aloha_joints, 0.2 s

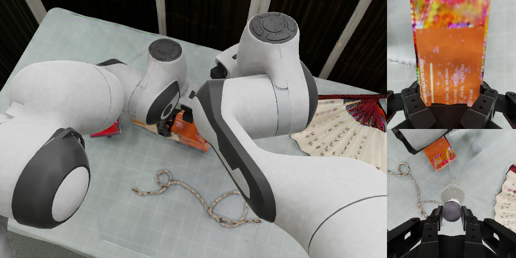R joints -4 10 30 -113 -6 122 -71, 535 -7 260, 0 0 -100, 81 -58 0, 28. L joints 4 29 -10 -119 7 147 40, 576 186 47, -3 -2 -100, -100 9 3, 72. Camera 160 -18 1028, 38 13 -91, 33 -94 0
[0.069, 0.512, -0.169, -2.081, 0.118, 2.558, 0.692, 0.85, -0.069, 0.178, 0.521, -1.980, -0.102, 2.135, -1.236, 0.33]

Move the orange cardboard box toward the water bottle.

[0.087, 0.453, -0.177, -2.175, 0.148, 2.617, 0.768, 0.39, -0.069, 0.178, 0.521, -1.980, -0.102, 2.135, -1.236, 0.00]
